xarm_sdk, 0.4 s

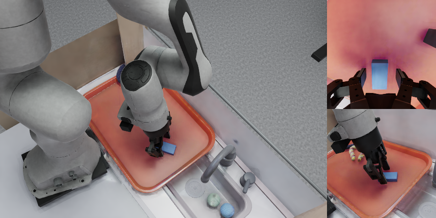R 243 -95 32, 12 -14 -98, 75 66 0, 54. Camera 74 -398 845, 25 43 -87, 87 -49 0
arm.set_servo_cartesian([243.3, -95.1, 31.5, -179.8, 10.5, 131.5])
arm.set_gripper_position(538)

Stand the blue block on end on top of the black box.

arm.set_servo_cartesian([239.8, -95.1, 32.0, -179.7, 10.3, 131.5])
arm.set_gripper_position(539)
